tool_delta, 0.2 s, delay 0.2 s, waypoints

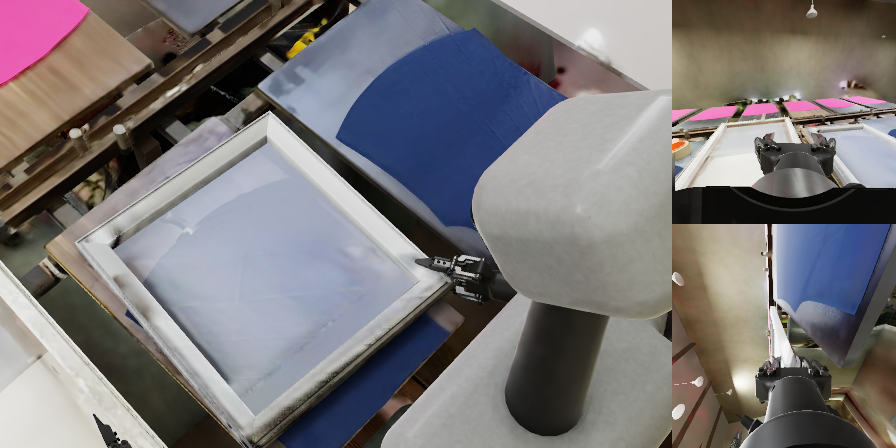R 146 1251 656, -91 21 35, 19 98 -9, 38. L -341 1031 304, -51 27 81, 85 0 53, 89. Camera 1266, 0 86 51, 100 0 0

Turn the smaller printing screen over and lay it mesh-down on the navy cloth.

R500498500500500500523
